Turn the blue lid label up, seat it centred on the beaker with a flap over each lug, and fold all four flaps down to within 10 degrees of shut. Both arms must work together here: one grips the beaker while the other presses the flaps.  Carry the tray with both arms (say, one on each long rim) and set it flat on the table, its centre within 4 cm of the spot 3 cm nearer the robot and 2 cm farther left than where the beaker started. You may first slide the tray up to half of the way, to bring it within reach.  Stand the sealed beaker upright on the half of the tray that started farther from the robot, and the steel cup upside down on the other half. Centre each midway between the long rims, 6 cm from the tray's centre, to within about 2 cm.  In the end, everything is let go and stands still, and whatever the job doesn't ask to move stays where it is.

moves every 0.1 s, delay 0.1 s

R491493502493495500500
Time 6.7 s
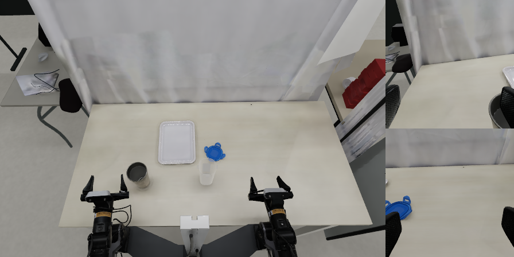C559 R566720322496527596600501504100 L412708319484513598597522513100

R483486504486490499500
R470478509478483497500
R462474513473479495500
R452478517470477492500
R446482519468476490500
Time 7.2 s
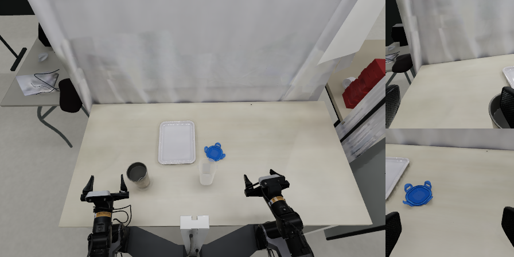C559 R555713324479550584597501524100 L412708319484513598597522513100

R441491519469477487500
R437496519470476485500
R431506513472476484500
R429511508474477483500
R439515502479481484500
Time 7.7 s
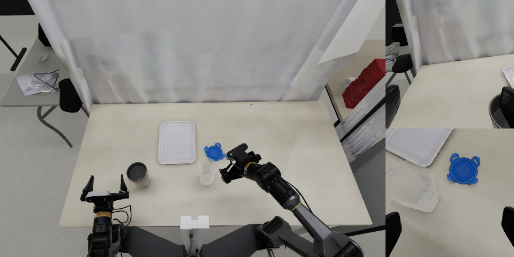C559 R528709332470584545583499556100 L412708319484513598597522513100

R450516498483484486500
R472511497490491491500
R488506497495495496500
R497502498498498498500
hold
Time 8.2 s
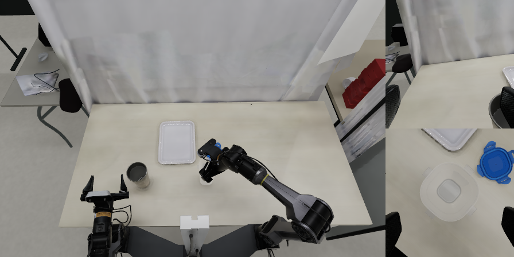C559 R513714331478594526573499569100 L412708319484513598597522513100

hold
hold
hold
hold
hold
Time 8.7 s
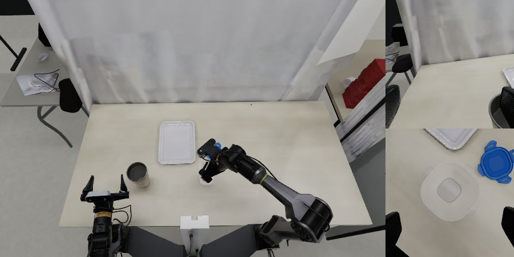C559 R512714331478594525572499569100 L412708319484513598597522513100

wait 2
R496513506
R493527512
R490538515
R489544514
R492536512
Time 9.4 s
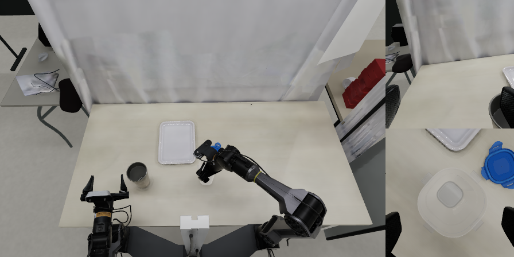C559 R509724334479595524571498570100 L412708319484513598597522513100

R495527510
R498515506
R500507504
R502503502
R502503502
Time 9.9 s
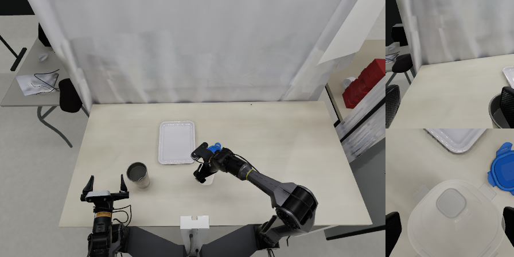C559 R507731336478595524571499570100 L412708319484513598597522513100

R502503502
R502503502
R502502501500501501467
R502501501500501500467
R501500500500501500481
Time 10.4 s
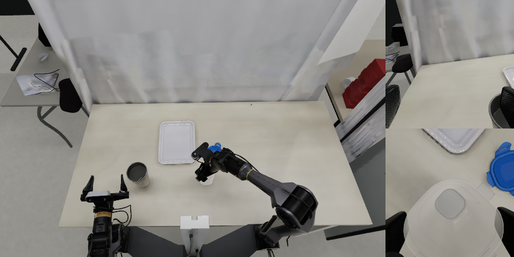C559 R507731336478595524572499570082 L412708319484513598597522513100

R500500500500500500488
R500500499500500500488
R500500499500500500488
R500491500
R500482500
R500475499
R499469500
R499474501
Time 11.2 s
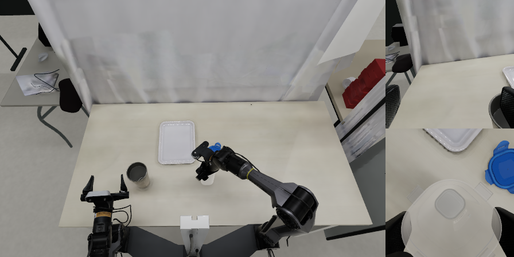C559 R508727336479595523572499569079 L412708319484513598597522513100

R499483500
R499489500
R499491500
R498491501
R498491501
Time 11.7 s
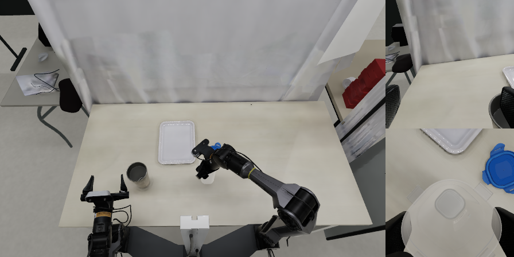C559 R508725336480595523572499569079 L412708319484513598597522513100

R499492501
R499495500
R499498500
hold
hold
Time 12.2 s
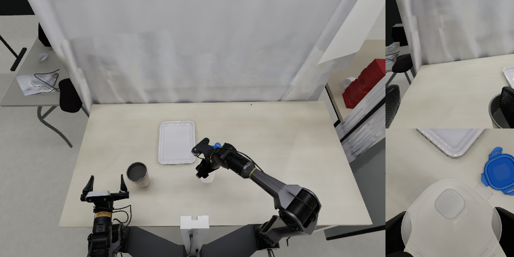C559 R508723337478595524572499569079 L412708319484513598597522513100

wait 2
R516497503501504501490 L508498505492504497500
R533494506502508501490 L516497511485508494500
R554494512503515501490 L532495520475514492500
R567495516503520501490 L543494527469517490500
R571499526502525500490 L555496532466520491500
R570501534501527500490 L562499534466522491500
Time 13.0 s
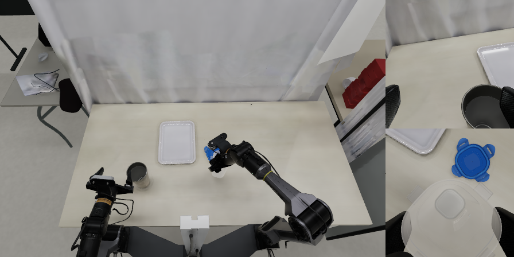C559 R525719342482593531584498554079 L422707326502543590599514491100

R566505541499528500490 L569503535468522493500
R563508546498529501490 L574505534470524495500
R554515544497526501490 L576509532474524497500
R548522539497523502490 L575513531477524500500
R529527525498514501490 L575518529481523501500
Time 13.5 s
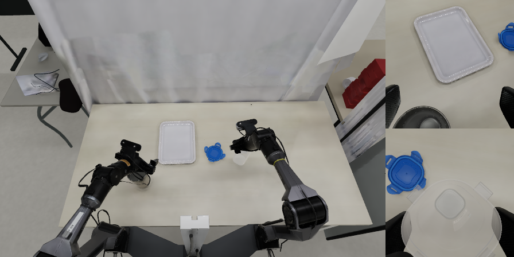C559 R551722359495594534598499518079 L449710342530576558591495459100

R514530514500507501490 L575520527483523501500
R503525507 L574524524486522502500
R501523502 L573527522488522503500
R500516501 L572531520492522504500
R500511500 L571534519494522504500
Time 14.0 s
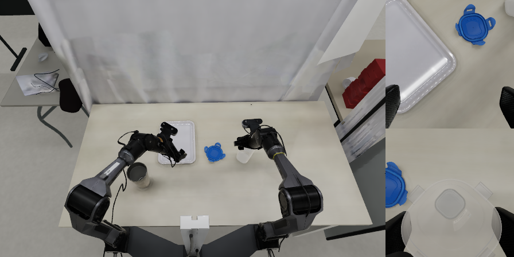C559 R556730364497594534600500510079 L482722356541588525572486432100

R501508500 L568539518497522505500
R501507500 L566541518500523506500
R501507499 L564544517504523507500
R501507499 L562546518507523507500
R501506499499501500521 L551542513507520507500
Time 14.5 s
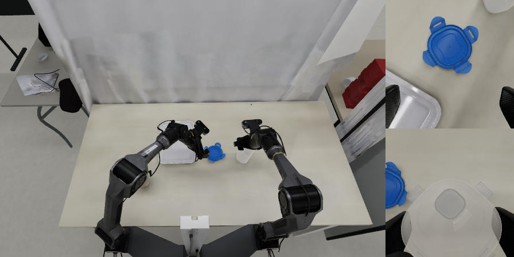C559 R556731364497594534600500509079 L506739365540591513551490415100

R501503500499501500521 L541537509507517506500
R501492496499501500514 L524521504504511504500
R501481491 L512508501503506502500
R501472488 L505500500
R501465488 L503497500
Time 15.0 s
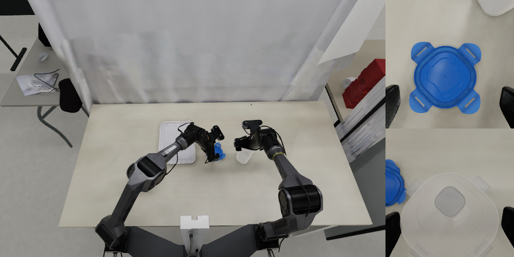C559 R557730363497594533600500508099 L518752368536593512536498407100

R501474492 L503497499
R500484495 L503497499
R500492498 L503498499
R499493499 L502499499
R499493499
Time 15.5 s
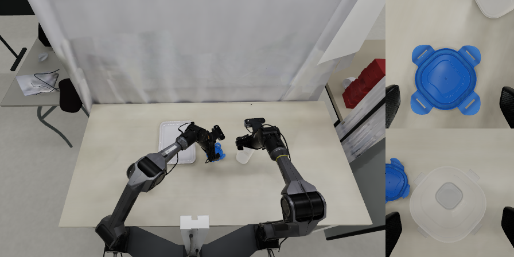C559 R557723361497594533600500508099 L519751368536592513535499406100

R499493499
R499495499
R500496499
R500498500
hold
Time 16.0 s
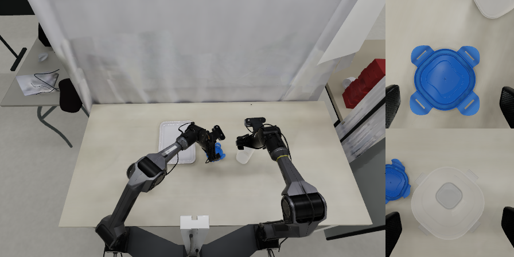C559 R557722361497594534600500508099 L519751368536592513535499406100

hold
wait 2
L506511505
L513522510499501500500
L512533508
L508538504
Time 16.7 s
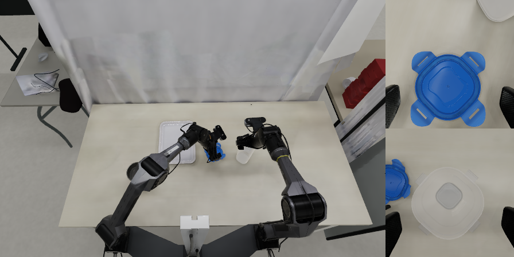C559 R557722361497594534600500508099 L521756370536593512534499406100

L505531501
L507522503
L507509504502499497500
L505502503502499497500
L504502502
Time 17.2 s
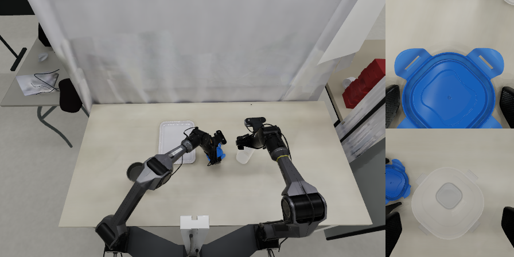C559 R557722361497594534600500508099 L522766370535593511533499406100

L503502501
L502501501
L502501500
L502501500
hold
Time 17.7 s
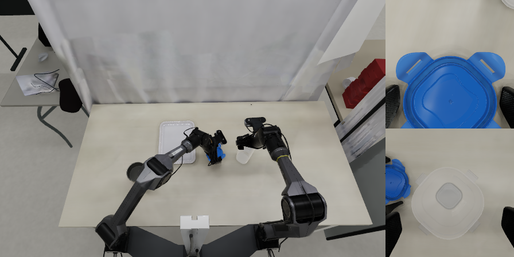C559 R557722361497594534600500508099 L523766371536593512534499406100

L500501499499500500475
L499501499499500500475
L499502499499500500488
L499502499500500500489
L499501500500500501489
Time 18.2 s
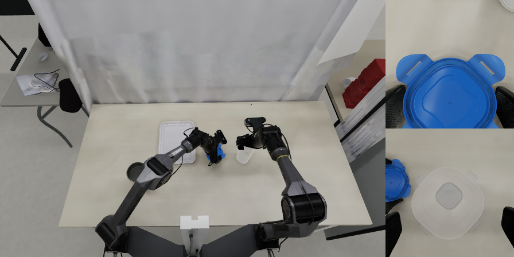C559 R557722361497594534600500508099 L523766371537592512534499406088

hold
L498487499
L496474499
L495462499
L496452501
L499460504
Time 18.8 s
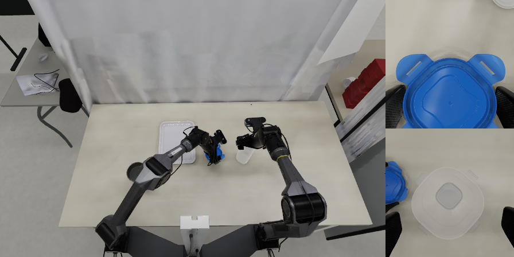C559 R557722361497594534600500508099 L522762369535593509533497406088

L500472505502499498490
L499483505
L499487505
L500488505
L500488505
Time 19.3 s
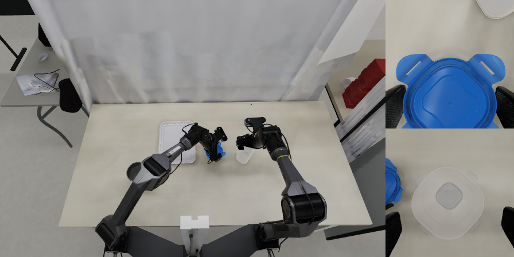C559 R557722361497594534600500508099 L522757369535593510533497406088

L500488504
L500491503
L500495503
L500499502
hold
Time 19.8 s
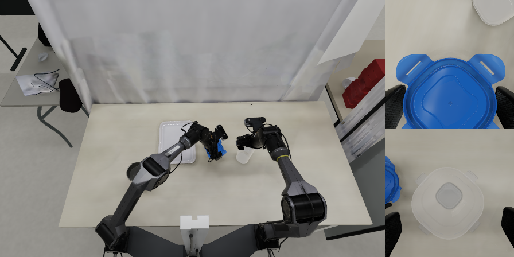C559 R557722361497594534600500508099 L522753369537592511533498406088

L499502500
L499502500
L499502500
L499502500
L500502499
L500502499
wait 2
L498484496503494499490
L497467493507488497490
R493492492502503508500 L493443490512481491490
R485485484504506516500 L494425487516478486490
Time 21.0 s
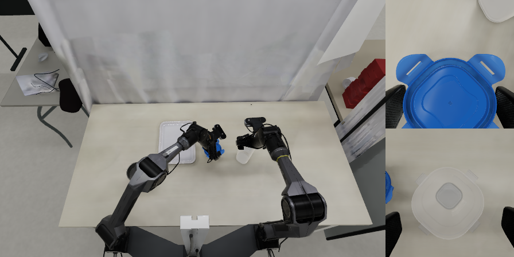C559 R557721361497594534600501508099 L519748368535592517541501409088

R474474474507510526500 L489418485518476479490
R468467469509512533500 L483418486518475474490
R461463469509513537500 L479421485517478467490
R457461470508512539500 L477423484516481462490
R454463470503511541500 L477427478513487458490
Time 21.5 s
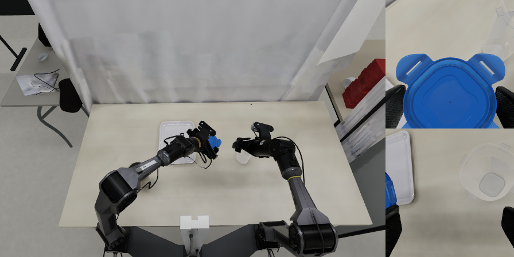C559 R543707348463580546589545494099 L510714361549569554573502431088

R453463470500511542500 L478430472511491455490
R452465469494509542500 L480439471509496458490
R467479478494505528500 L486456475504500467490
R467479477491503528500 L487457466502505466490
R463478471487501531500 L484458452499511463490
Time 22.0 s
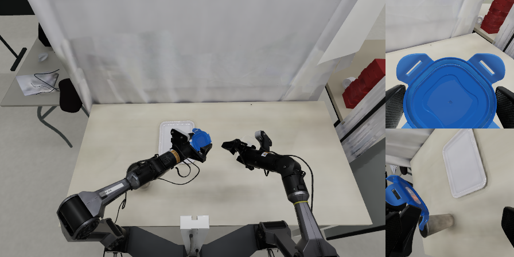C559 R529694338436558550558579482099 L502694350568534565573474437088

R456474464482499536500 L480455440497515459490
R456473460477496536500 L479459431494520459490
R458473459474494535500 L479465424493524461490
R461474458471492532500 L481474431492523469490
R464475458469490531500 L483480439493522475490
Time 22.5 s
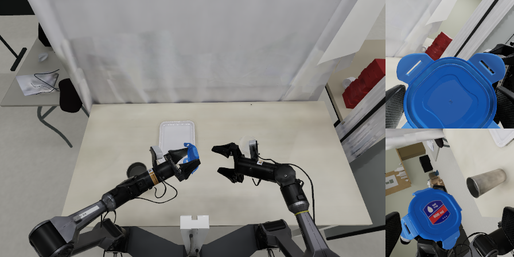C559 R513683324414535536519589459099 L494680326588496548536439429088

R472479463472490525500 L490487462496514485490
R478482468475491520500 L495492479498508492490
R487489479484494512500 L498495491500503496490
R494496489492497506500 L499497495500502498490
R498501494496498502500 L499497496
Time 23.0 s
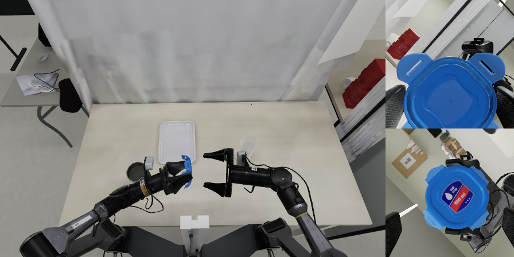C559 R503675312403518519501575433099 L491676315592484536516431429088

R499502496 L499497497
R499502496 L500497497
R499502497 L500498498
R499502497
R500502498
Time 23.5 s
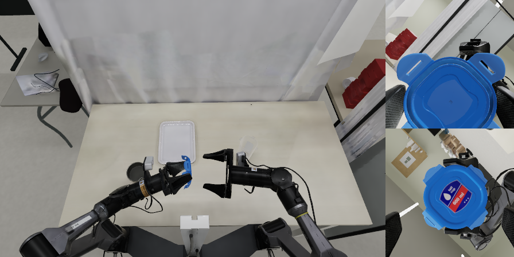C559 R503675311403517517501573432099 L491675314592483534514431429088

hold
hold
hold
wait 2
R488504501498499502500
R476508502496498503500
